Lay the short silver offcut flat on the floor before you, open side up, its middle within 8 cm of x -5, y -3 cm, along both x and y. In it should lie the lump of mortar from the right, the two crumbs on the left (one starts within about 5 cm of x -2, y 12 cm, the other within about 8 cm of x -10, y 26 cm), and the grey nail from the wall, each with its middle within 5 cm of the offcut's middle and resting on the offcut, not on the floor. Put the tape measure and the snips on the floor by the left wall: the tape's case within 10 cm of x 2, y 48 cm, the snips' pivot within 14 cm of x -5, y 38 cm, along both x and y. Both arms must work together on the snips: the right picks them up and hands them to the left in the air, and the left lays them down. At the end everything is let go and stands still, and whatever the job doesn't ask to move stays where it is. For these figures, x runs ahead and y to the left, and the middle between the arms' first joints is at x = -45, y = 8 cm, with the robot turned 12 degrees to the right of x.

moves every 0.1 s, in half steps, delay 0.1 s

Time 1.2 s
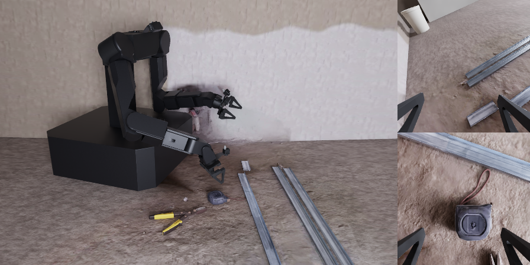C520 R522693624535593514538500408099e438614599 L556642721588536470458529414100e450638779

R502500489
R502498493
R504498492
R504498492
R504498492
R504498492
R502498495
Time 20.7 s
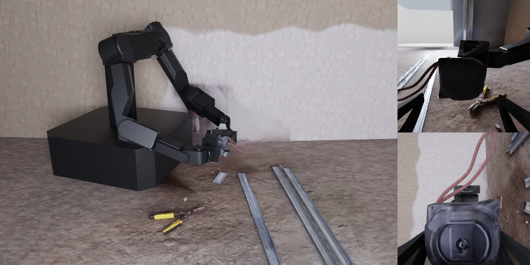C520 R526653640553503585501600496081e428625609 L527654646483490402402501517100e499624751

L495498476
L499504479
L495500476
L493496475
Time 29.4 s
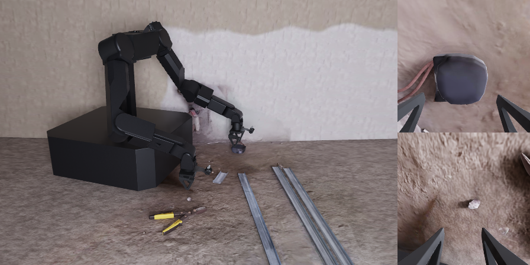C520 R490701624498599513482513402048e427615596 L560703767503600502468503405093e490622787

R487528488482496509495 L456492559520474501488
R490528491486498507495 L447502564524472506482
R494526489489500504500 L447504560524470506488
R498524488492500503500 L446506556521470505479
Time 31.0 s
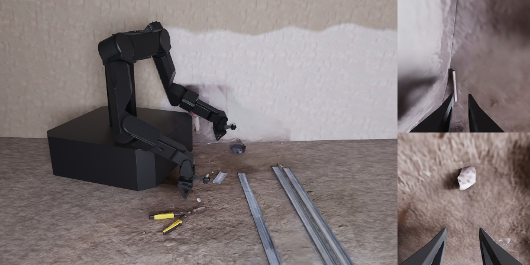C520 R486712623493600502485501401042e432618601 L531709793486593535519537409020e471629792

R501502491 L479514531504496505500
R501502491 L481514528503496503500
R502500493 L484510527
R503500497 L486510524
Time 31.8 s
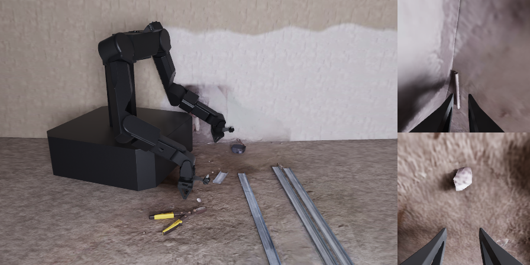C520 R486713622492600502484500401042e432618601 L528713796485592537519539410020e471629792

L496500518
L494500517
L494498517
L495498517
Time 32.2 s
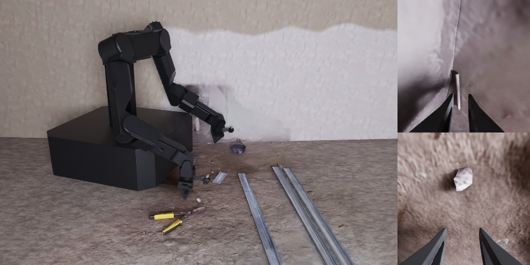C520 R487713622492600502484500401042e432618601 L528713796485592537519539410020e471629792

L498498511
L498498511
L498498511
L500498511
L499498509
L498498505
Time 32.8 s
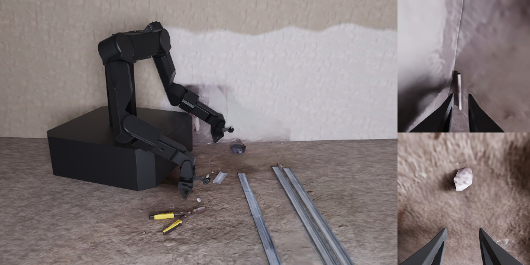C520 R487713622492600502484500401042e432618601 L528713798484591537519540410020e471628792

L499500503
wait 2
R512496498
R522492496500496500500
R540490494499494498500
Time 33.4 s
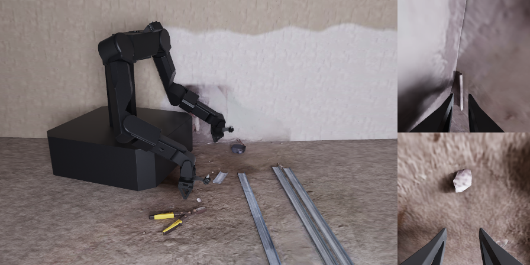C520 R489712622493600502485500401042e434618601 L528713798484591537519540410020e471628792

R545492490499492498500
R535498491499494498500
R526504488497496499500
R517508489
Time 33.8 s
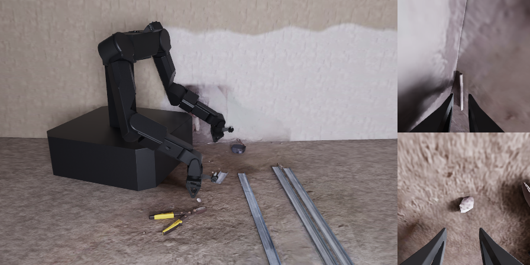C520 R497711621494600502490501400042e440617603 L528713798484591537519540410020e471628792

R518506491498496501500
R519504493
R514504493
R507504495498498501500
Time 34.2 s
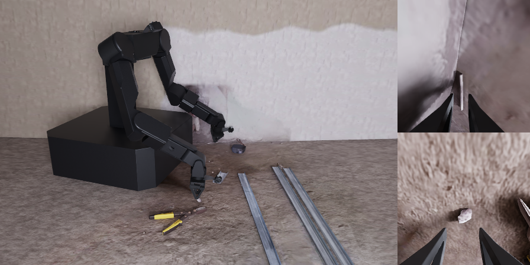C520 R500712620494600501492501400042e443616604 L528713798484591537519540410020e471628792

R507504495
R509504497
R513504495500498500500
R508502497
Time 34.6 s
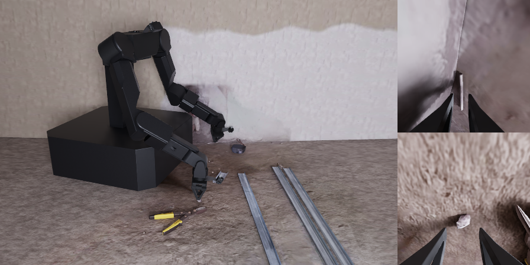C520 R502713620495600501494501400042e445616605 L528713798484591537519540410020e471628792

R500502496
R497502497
R497502497
R497502499
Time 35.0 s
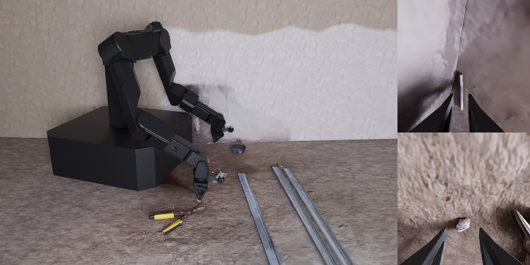C520 R503713619494600501494500400042e446616606 L528713798484591537519540410020e471628792

hold
R497502499 L494502502
R498508501 L489506504
R496512500 L488510507498502501500
R496514501 L489510504
R496514501 L494506507
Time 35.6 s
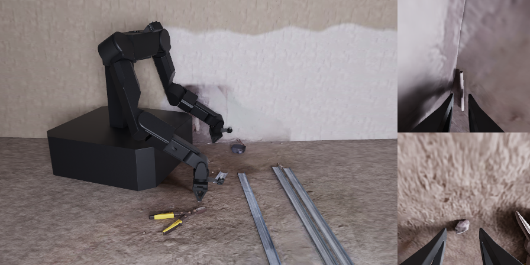C520 R503714619495600501494500400042e447616606 L525715799484592536518539410020e470628793

R496512501 L496508506
R498510501 L498508505
R497510499 L497508503
R498510501500500500492 L501508502500500500494
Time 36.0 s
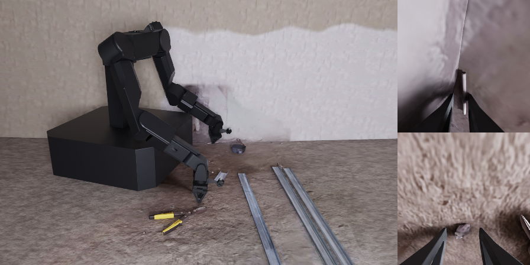C520 R502716619494600501494500400042e448617608 L524716800484592537518539410020e469628793

R498510501500500500492 L504508499500500500494
R498510501500500500488 L503508501500500500493
R498506501500500500492 L498508505
R499506503500500500488 L496508506
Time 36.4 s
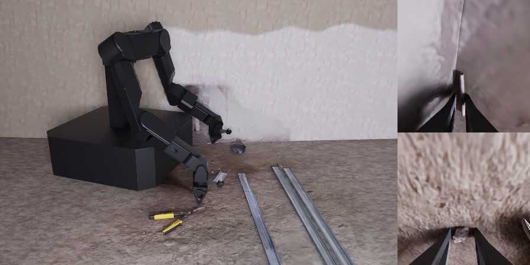C520 R502717618494600500494500400026e448617608 L524717799484592535517538409011e469628793

R498506507500500500493 L498506507
R497506510500500500476 L500506506504498500490
R495506508501498502480 L501502504504498499490
R495506508501498502483
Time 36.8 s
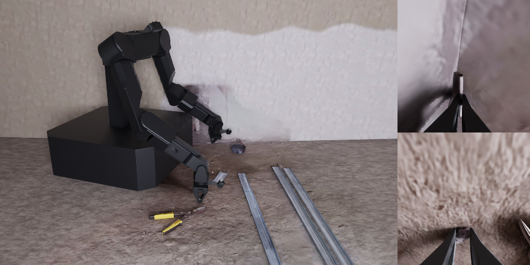C520 R503717618495600500494500400017e449617608 L524717800484592536518539410004e470628793

R494506507501498502483 L500500496
R495506508501500502483 L500502496
R495506508 L500502496
R495508508 L500504496
R493508509 L501506497
R495508508 L499508498
R500500500 L500500500
hold
L499500498
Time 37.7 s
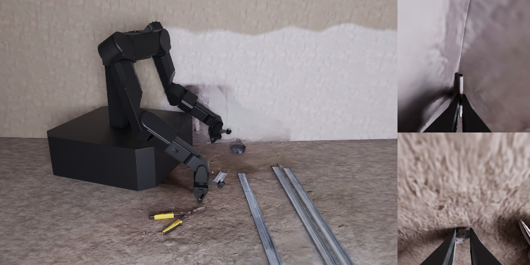C520 R503717618494600500494500400017e449617609 L524717800484592536518539410004e470628793

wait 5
R500492500 L500496494
R500484500 L501492491
R501466502 L503482484
R503452503 L509472478
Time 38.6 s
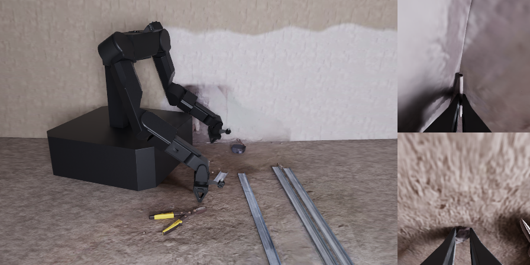C520 R504715620493600500494500400017e449616608 L523716800482591536519540410004e469629793

R508450510500500494490 L516466473
R513454523498502490490 L516466473
R524464555502500489490 L513474483
R524478570502502489490 L510484488
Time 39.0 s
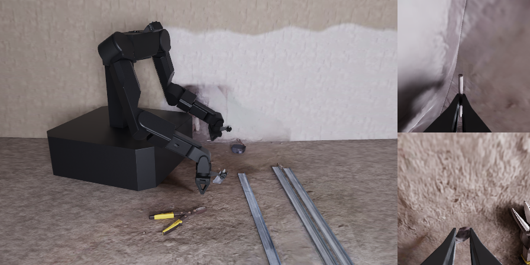C520 R508706624498600499492499400017e447616606 L524710796483592535521538410004e467629794

R517490564501504491490 L506490493
R520494584505500492490 L505492496
R525492587505500490490 L504494499
R525492580503502490490 L503496501
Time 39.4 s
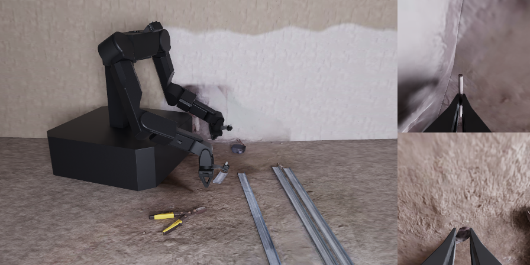C520 R513704635504600497489497401017e450618611 L525709795483592535521538410004e467629794

R521496582503502490490 L503498501e509492512
R520502582503502490490 L504496500e510490511
R517504581504504492490 L508494504
R517508577504504492490 L509496501
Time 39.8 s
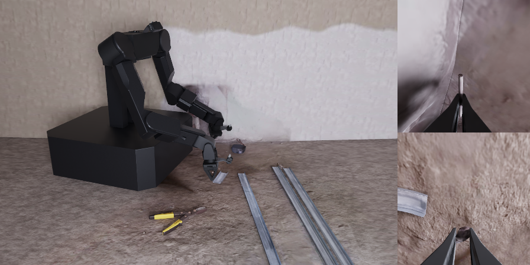C520 R520702649512599497486499401017e454621620 L525709795483592537519540410004e468628795

R518512572502504493490 L506498498
R513516564500506496490 L504498499
R502514540
R498516530502502499490
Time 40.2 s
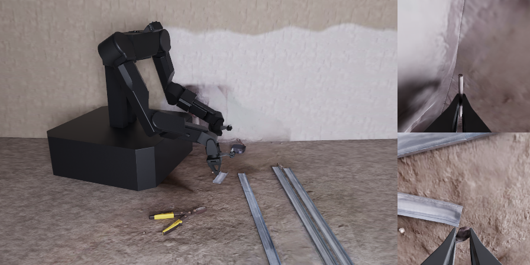C520 R526703662517598498485500401017e458623629 L525709796483591537519540410004e468628795

R498520524499504496490
R499520532
R498516541502502499490 Le507492508
R496512523 Le510492509
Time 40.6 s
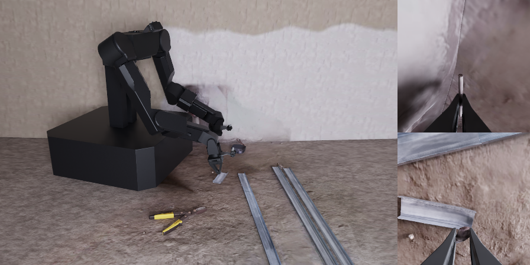C520 R528704666520598496483499401017e460623634 L524709795483592536519539410004e468627795

R490518508 L506496504
R488524502 L504498499
R489524506 L502500495
R492520514503504501490 L502500495
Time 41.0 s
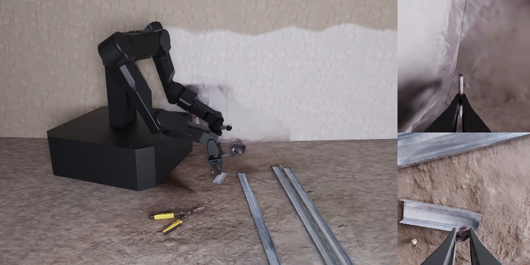C520 R529707668521598494483498401017e461623637 L524709796483591537519540410004e469627796

R491514512 L503500497
R489516506 L503500497
R488520502
R485518501503504503490
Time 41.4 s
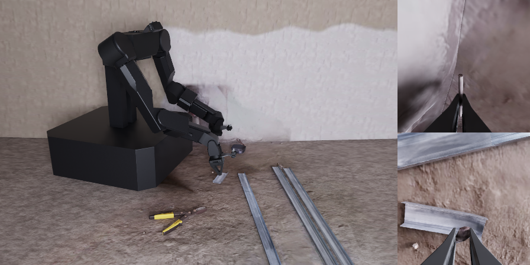C520 R530709669522597494483498402017e462623640 L525709796484591537519540410004e469627796

R487512505503504503490 Le507494506
R488508507505504502490 Le507494506
R488508509505502502490 L502496506
R489508506
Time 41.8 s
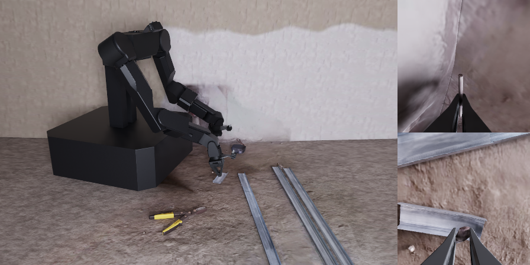C520 R529709668522597494483498402017e462624640 L524709795483592537519539410004e470626797

R489508504
R491506503
R492504503
hold
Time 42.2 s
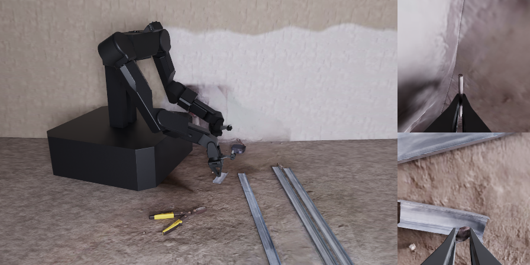C520 R528710669521598495482499402017e462624640 L525709796484591537519540410004e470626797

hold
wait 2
R505502496 L507500485498506501497
R511504494 L515500471499512503497
R514504493 L528498447497518503497
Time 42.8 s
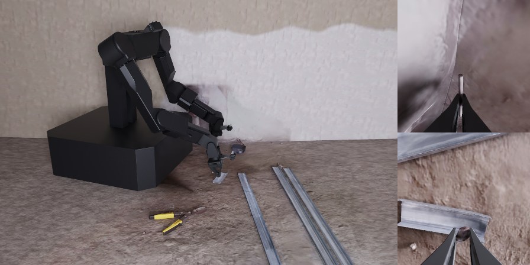C520 R528711669521598496482500402017e461624640 L525709794484591537517540410004e471626797

R517504494 L534498430495522504497
R524498495 L528500432497522503497
R526496495 L521506424495522504497
R523496494 L517510413494524507497
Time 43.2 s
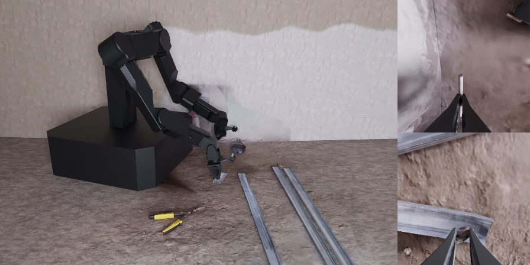C520 R528714669520598496482500402017e463624642 L534706784489592538501538408004e477625793

R517498494 L524506410493524505497
R515494494 L515506437495514504497
R512496498 L512508445498514505497e528500473
R507500502 L514510435498522507497e533498467
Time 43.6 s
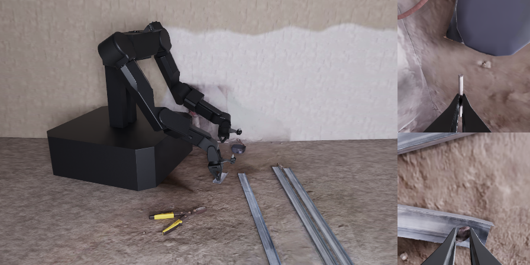C520 R528715669520598496482499402017e463623643 L539706773493592538488537408004e483626787

R498504505 L525506418496526506497
R500502504 L516504439495514504497
R500500506500500500516 L509508437495514504497
R500500506500500500516 L512510434496520506497
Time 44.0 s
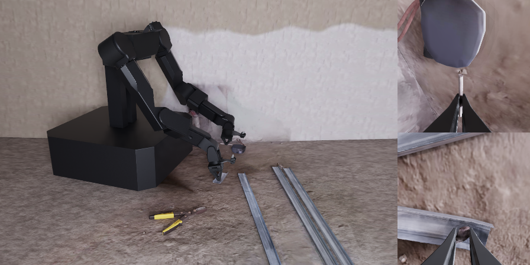C520 R528715669521598495482499402017e463623644 L544705763495593536475534409004e489625782

R500498506500500500514 L525506416496524506497
R500500506 L518502432497516503497
R501492508 L513504438497516503497
R500486506e504494488 L511510436498524507497
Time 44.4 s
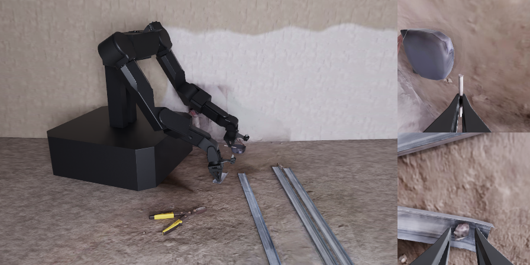C520 R528715669520598495481499402031e463623644 L549705752499594535463532413004e494624776

R503484503e502494482 L515506424496524506497
R510464492496492495500 L510502411493530505497
R505450473494496496500 L496504414494536507497
R497448450494490496510 L480508422496540508497
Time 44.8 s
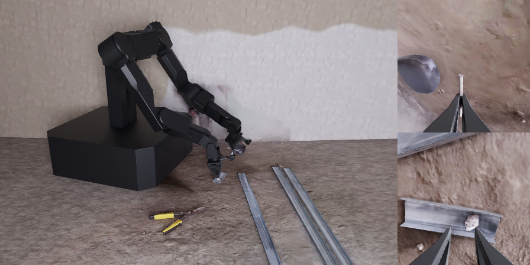C520 R527710672519598497480501402031e462623640 L552705739503595532444528422004e498623770

R485456442497484497510 L475506422496540506497
R477470425495482498521 L476504428494534507497
R472482419495480498517 L481500430493532505497e510496479
R469488422496482500509 L483500432492528503497e511496479
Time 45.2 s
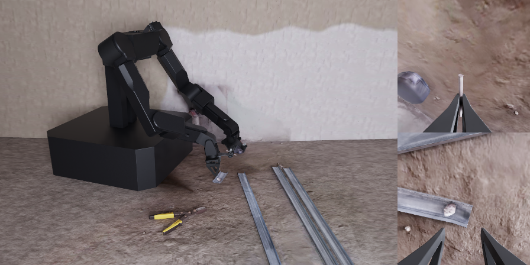C520 R523704661519598499490501401054e457622626 L548706731506595531426525438004e499622768

R467490421494482502517 L485496435493528505497
R463492422494482502516 L482498440493528505497
R463490418494482500510 L480500435493528505497
R479492442494490500500 L485500448494516502497
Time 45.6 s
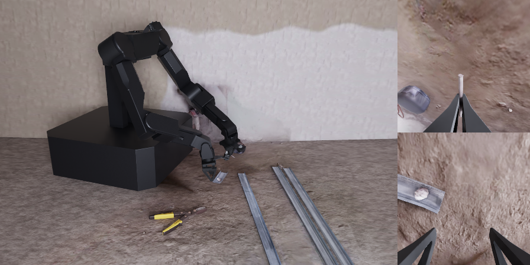C520 R516703648518598501502501400070e451619614 L546706723509596527414521453004e501621766

R477492442494490502516 L486498445494516502497
R472490442498482501516 L483498442493524505497
R464490419496482501509 L482498434493528505497
R472496425492492503500 L487498447494518502497
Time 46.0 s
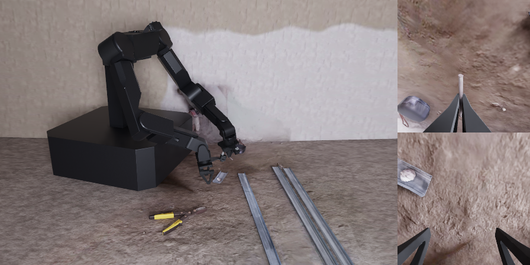C520 R510702640516599503512501401085e446616606 L544706717509597524408518464004e502621764

R478494434492492503511 L487498447494518502497
R479490442496484501511 L483500447495526504497
R473488420496482500506 L482498439495528504497
R467490393492486501500 L480498435495528504497
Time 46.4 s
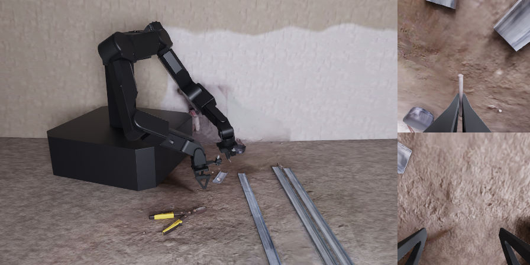C520 R505703631514599504521501402095e441612599 L542706710511598519404515478004e504620761

R467492397491486503500 L481498437495528504497
R469494411493484505500 L482498439495528504497
R469496411492486503500 L484500444497528503497
R467498397491488503500 L482500445497528503497
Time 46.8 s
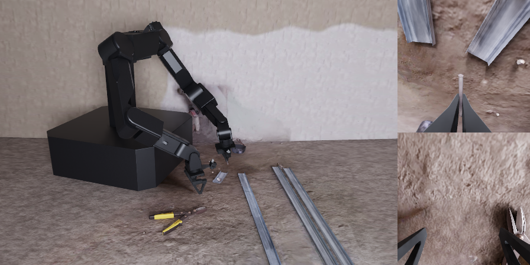C520 R499702619513599506533502406095e437606591 L540705701512598514401512497004e506618756

R461500393491486505500 L481500443496526506497
R479498420491494503500 L485500459497516503497
R479496420490494502500 L487500458498516501497
R474496422494484500500 L483502453497524503497
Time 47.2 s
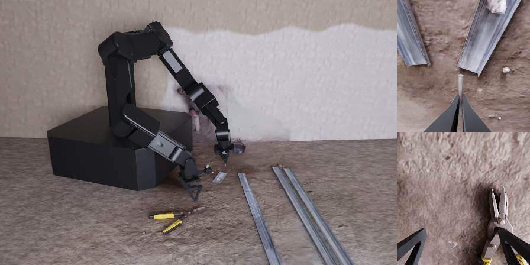C520 R493703609510599508540503409095e434602587 L538705695512599511401511510004e508617751

R462498397489486504500 L481500441498528505497
R473496408487496505500 L487496454497516503497
R478498423491494503500 L488500462498514501497
R482500439494488502500 L484508468499518503497
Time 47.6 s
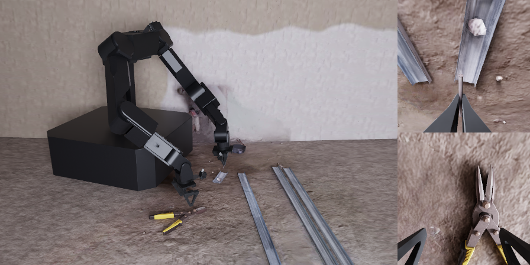C520 R488704598509599508548503413095e433599584 L536705689511599507403509524004e509615746

R478502427491492503500 L484506463499518503497
R479500427491496503500 L487500458497514503497
R484502440491498503500 L490506467499510503497
R490506448492498501500 L492512477500506500497
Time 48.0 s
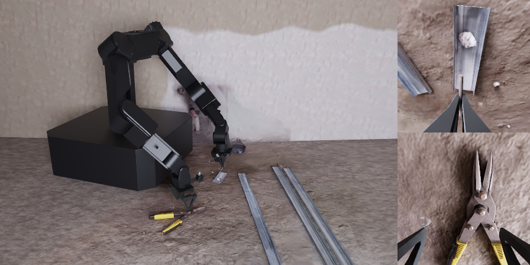C520 R485706591507600507552503415095e434598584 L535706685510599505406508533004e510614742

R494506460494498500500 L489514483
R496508465492498503500 L489512481500506500497
R501506474494496500500 L489510481501506502497
R507506485496496500500 L490508478
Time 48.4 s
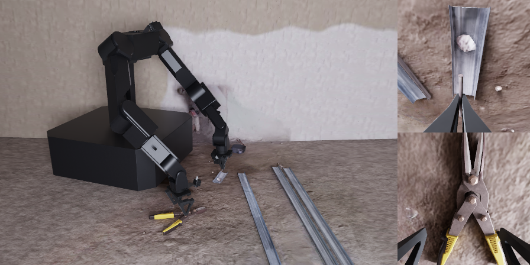C520 R482709586507600505552501415095e435598584 L534709685510599505406507535004e510614739

R507508491 L495508481
R509506488 L494508483
R507500489 L492506484
R507496489 L491500482
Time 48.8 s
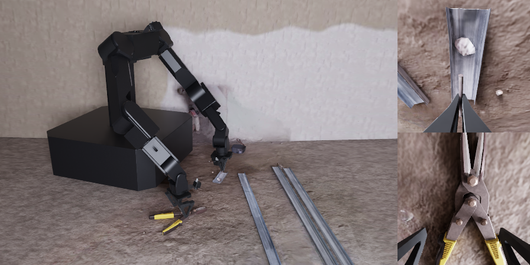C520 R482711587507600506553502415095e436599585 L534711685509599505406507535004e509613737

R507496489 L491498480
R507496489 L492498479
R507496489 L492498479
R508494493 L494498483
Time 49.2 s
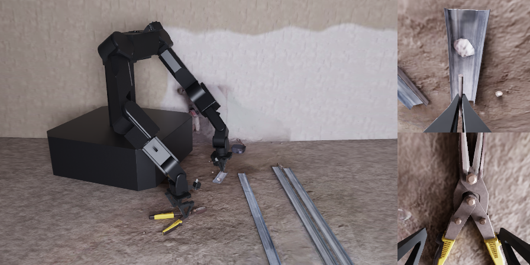C520 R482711586506600505553501415095e436599585 L533711683509599505407507535004e509613736

R505496496 L497498492
hold
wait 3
L501506504
L503510503
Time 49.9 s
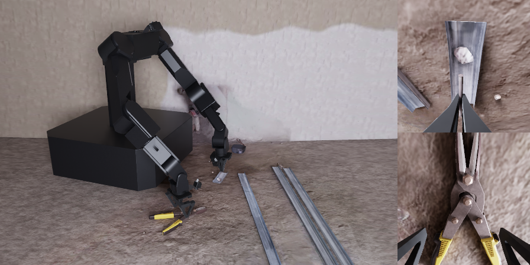C520 R483710585506600504554500416095e437598585 L533711682509599505407507536004e509613734

L503516503
L501518497
L501518497
L501516502
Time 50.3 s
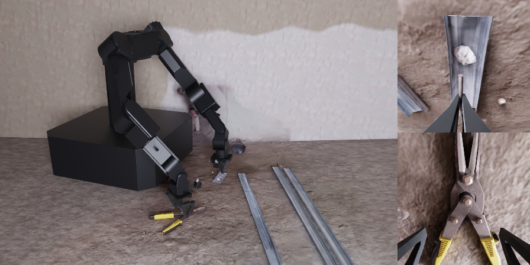C520 R483710585506600504554500416095e437598585 L534714682509600504407507536004e508613732

L499510503
L496506501
L495504498498500501514
L492502496498500501509
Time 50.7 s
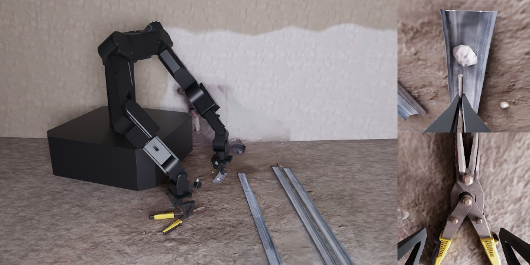C520 R483710585506600504554500416095e437598585 L534715683509599505407507536006e508612730

L493496498500500500506
L494490500
L491476499
L495466510
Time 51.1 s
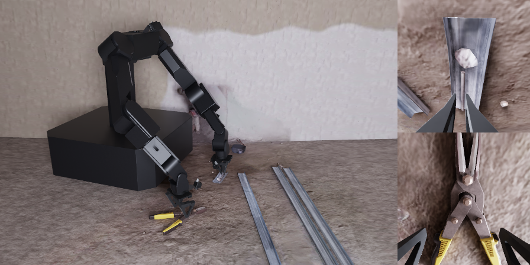C520 R483710585506600504554500416095e437598585 L534712682511599507408508538013e509613732

L489464521494494507509
L468468524491492510509
L443490536488488513517
L430508543488486515512
